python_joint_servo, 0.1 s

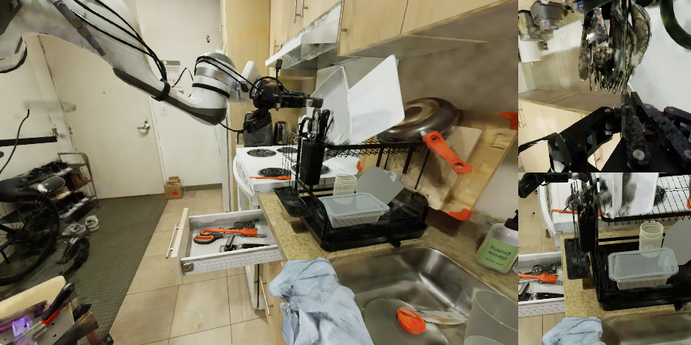R joints 18 19 -25 -92 -81 115 116, 710 -265 423, 25 -96 -15, 96 23 14, 5. Camera 203 -505 432, 71 61 -35, 66 -75 1
arm.servo_j([0.306, 0.325, -0.444, -1.599, -1.411, 2.015, 2.020])
arm.gripper.move(0.005)

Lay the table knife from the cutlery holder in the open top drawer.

arm.servo_j([0.308, 0.309, -0.444, -1.598, -1.404, 2.012, 2.003])
arm.gripper.move(0.000)
